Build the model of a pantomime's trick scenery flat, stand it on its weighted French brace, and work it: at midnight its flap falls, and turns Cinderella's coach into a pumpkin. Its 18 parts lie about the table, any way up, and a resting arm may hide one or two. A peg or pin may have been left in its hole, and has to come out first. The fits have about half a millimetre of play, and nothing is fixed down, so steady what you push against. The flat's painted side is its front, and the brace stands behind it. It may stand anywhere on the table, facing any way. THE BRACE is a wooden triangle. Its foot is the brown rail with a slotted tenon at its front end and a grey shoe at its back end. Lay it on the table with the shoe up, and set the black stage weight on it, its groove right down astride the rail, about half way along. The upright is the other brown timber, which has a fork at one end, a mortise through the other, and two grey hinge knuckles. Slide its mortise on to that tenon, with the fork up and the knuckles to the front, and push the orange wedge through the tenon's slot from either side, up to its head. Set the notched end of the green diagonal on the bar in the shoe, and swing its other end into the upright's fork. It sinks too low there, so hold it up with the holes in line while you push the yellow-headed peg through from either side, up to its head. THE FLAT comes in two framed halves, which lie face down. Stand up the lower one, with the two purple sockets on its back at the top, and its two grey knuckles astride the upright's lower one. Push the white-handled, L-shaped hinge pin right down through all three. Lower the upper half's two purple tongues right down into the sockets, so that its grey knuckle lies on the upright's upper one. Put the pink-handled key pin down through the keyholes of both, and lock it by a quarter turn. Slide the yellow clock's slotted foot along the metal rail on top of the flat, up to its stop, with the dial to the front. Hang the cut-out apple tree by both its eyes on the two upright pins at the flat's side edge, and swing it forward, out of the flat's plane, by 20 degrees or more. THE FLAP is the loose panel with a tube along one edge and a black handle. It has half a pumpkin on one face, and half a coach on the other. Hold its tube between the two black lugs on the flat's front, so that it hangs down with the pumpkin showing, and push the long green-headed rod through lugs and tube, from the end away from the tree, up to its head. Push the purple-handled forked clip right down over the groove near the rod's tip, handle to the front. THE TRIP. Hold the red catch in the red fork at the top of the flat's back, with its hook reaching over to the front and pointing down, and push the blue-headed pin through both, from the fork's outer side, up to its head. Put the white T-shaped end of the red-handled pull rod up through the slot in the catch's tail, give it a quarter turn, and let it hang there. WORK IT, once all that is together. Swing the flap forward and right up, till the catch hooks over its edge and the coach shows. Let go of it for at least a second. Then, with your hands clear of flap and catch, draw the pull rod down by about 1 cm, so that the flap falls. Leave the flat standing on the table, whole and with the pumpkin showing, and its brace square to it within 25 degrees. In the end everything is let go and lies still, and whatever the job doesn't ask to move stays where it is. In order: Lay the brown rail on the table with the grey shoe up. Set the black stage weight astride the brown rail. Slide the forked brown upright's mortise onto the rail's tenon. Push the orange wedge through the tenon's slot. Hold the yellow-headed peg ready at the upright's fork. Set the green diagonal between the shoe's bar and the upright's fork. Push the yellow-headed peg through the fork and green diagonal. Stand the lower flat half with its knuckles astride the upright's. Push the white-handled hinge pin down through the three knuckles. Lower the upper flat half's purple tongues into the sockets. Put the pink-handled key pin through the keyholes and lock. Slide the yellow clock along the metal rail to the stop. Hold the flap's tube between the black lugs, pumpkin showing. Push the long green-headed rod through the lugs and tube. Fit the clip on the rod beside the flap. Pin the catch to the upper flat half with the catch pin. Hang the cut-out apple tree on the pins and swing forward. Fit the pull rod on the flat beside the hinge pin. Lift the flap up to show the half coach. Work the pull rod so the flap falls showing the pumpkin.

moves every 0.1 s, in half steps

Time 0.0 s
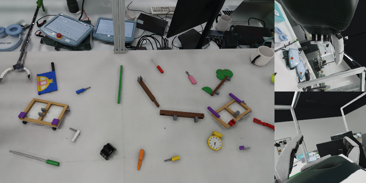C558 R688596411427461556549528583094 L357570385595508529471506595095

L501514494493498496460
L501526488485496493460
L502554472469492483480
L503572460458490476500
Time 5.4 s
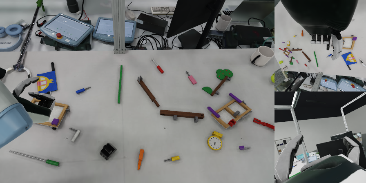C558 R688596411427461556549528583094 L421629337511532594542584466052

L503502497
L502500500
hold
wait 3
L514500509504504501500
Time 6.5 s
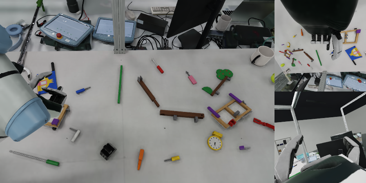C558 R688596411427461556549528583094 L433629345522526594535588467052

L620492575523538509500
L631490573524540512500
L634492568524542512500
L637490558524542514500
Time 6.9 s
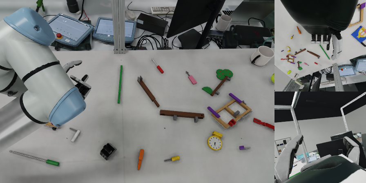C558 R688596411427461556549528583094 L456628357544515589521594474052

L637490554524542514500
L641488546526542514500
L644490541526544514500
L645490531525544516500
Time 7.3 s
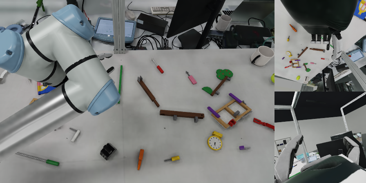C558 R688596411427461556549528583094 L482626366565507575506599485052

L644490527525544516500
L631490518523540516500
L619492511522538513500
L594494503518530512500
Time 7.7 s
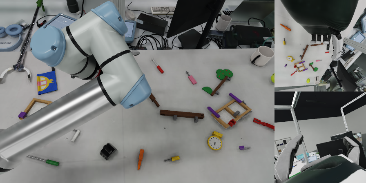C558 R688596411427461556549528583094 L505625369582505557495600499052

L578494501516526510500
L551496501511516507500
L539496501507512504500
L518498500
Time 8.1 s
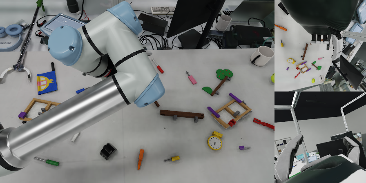C558 R688596411427461556549528583094 L514624369587505549491599506052

L508498500
hold
hold
L516502504497496497500
L532506505495492493500
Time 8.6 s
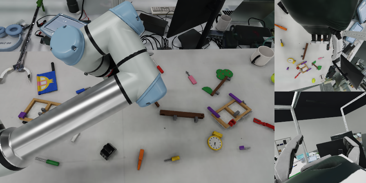C558 R688596411427461556549528583094 L515624369587505549491599506052

L566514507487482487500
L589518506484478482500
L617526500475468476500
L629532492472466471500
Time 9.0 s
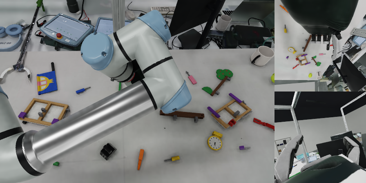C558 R688596411427461556549528583094 L533629370578501562504600493052

L634538479468462470500
L630536470467462472500
L612534460468464476500
L596530458470468479500
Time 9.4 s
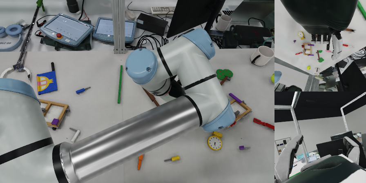C558 R688596411427461556549528583094 L555636364562504579524594477052

L573524459475476484500
L560520462478480487500
L539512472485486493500
L527508480489490493500
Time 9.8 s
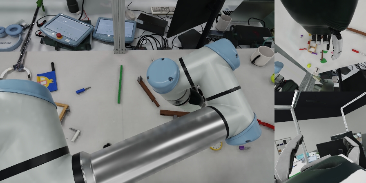C558 R688596411427461556549528583094 L565640358552510585534589469052

L512502491497496497500
L507500497
hold
hold
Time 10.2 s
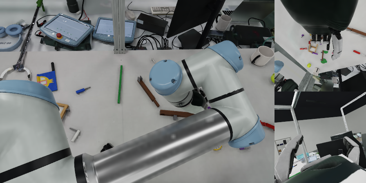C558 R688596411427461556549528583094 L566640358551510585535588468052

hold
hold
L490502510497492497482
L479508522493484494482
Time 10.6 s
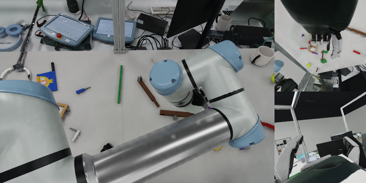C558 R688596411427461556549528583094 L566640358551510586536588468041

L451522544487468487494
L429538560484456482500
L406552569477442476500
L400556570474436471500
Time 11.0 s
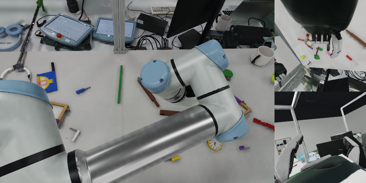C558 R688596411427461556549528583094 L553646368525517595556578472034

L393564566469432466500
L393568558467432464500
L397570546465432463500
L401572539464434461500
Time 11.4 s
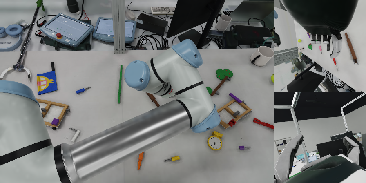C558 R688596411427461556549528583094 L535658378489536593581557487034

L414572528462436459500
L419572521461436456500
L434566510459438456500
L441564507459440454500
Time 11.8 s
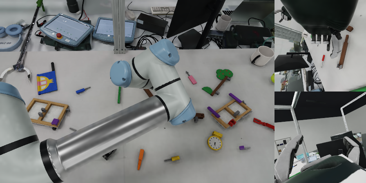C558 R688596411427461556549528583094 L523670381470563571594532512034

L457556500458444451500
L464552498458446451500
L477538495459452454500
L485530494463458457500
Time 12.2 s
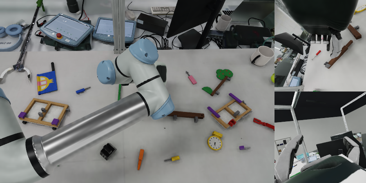C558 R688596411427461556549528583094 L518678380473585545593511535034

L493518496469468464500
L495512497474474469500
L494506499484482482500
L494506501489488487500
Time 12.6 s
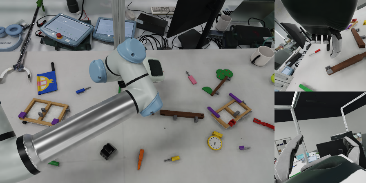C558 R688596411427461556549528583094 L518680378485596525587500550034

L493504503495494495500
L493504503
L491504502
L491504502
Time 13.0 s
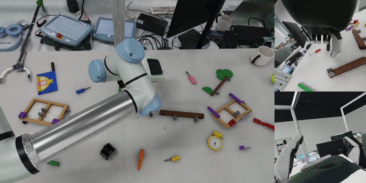C558 R688596411427461556549528583094 L518680379487597523585499552034

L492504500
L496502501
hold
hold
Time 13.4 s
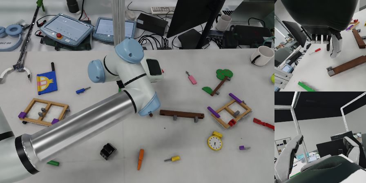C558 R688596411427461556549528583094 L517680379487597522585500552034

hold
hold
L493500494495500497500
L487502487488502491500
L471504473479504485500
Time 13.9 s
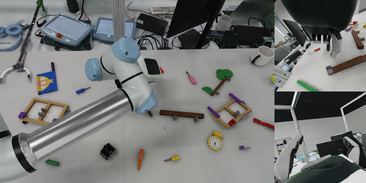C558 R688596411427461556549528583094 L516680377490598518585499552034

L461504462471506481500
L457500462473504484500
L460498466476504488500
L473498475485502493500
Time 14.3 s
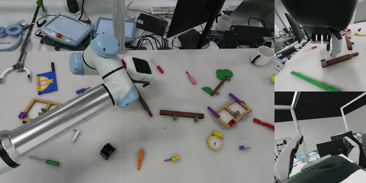C558 R688596411427461556549528583094 L509680371500600502587499550034

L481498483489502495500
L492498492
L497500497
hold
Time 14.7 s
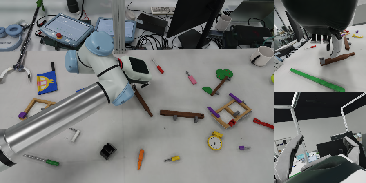C558 R688596411427461556549528583094 L507680370501600499587499549034

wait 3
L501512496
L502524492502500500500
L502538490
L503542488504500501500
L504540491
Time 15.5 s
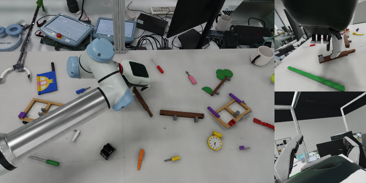C558 R688596411427461556549528583094 L507686369501600501587499550034

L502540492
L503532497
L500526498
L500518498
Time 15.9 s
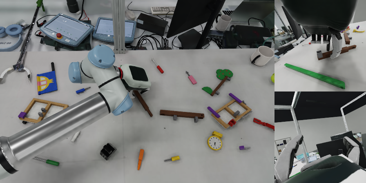C558 R688596411427461556549528583094 L507691368501600501587499550034

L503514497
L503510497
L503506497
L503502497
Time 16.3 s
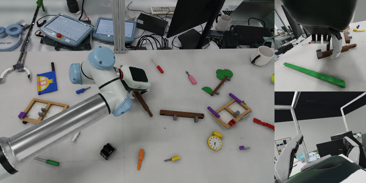C558 R688596411427461556549528583094 L507693368501600501587499550034

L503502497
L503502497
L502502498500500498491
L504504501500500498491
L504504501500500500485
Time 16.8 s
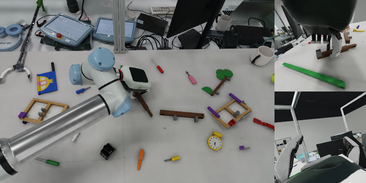C558 R688596411427461556549528583094 L507693368502600501587498550022

L502506500500500500489
L504500501500500500485
L504500501500500500488
L500500500500500500489
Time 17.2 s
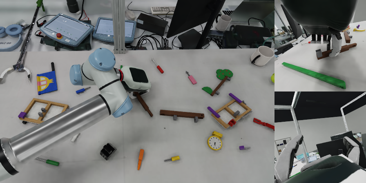C558 R688596411427461556549528583094 L508694368501600501587498550015

L502500500500500500489
L500500500500500500489
L500500500
hold
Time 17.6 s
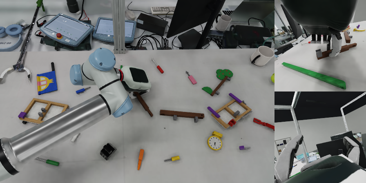C558 R688596411427461556549528583094 L508694368501600501587498550015

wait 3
L502480500
L502462500
L500444500500502500490
L498436502
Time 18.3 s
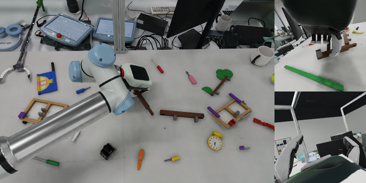C558 R688596411427461556549528583094 L508687368501600501587498549015

L497460485500520500490
L498484473498534502490
L492510465500544502490
L489512469500540502490
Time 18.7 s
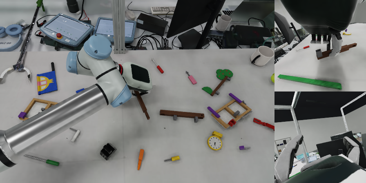C558 R688596411427461556549528583094 L508685362501600500595499530015

L489510477500530500490
L485510486500520502490
L495500497500510500490
hold
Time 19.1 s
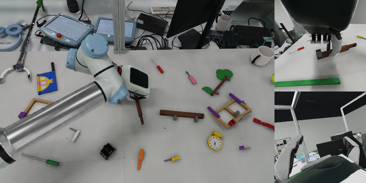C558 R688596411427461556549528583094 L506687359500600499598500518015

L501496504
L501496504
L501496504
L499496504
